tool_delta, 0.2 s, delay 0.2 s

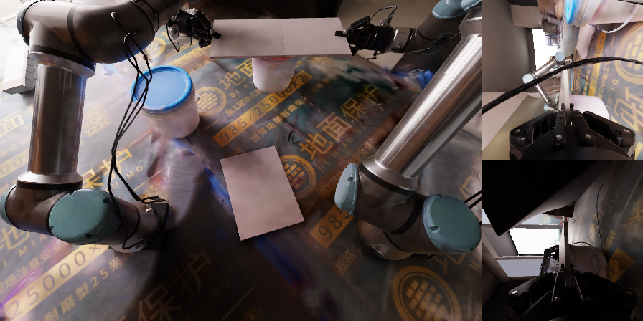R 350 453 727, -96 7 27, 7 100 -2, 12. L -102 454 733, 86 8 -50, -7 100 4, 12. Camera 651, -2 90 43, 100 2 0

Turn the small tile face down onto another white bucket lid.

R500500495500500500540 L500500495500500500541
